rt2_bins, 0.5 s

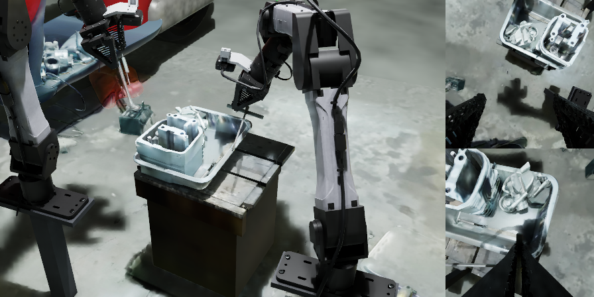R 340 -2 105, -16 49 -86, 98 18 -8, 7. L 274 261 215, 12 -35 -93, -94 -34 1, 93. Camera -677 -364 751, 76 30 -58, 36 -93 0

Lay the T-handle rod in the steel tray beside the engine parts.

0 123 147 109 141 130 123 255 128 128 128 128 128 128 0
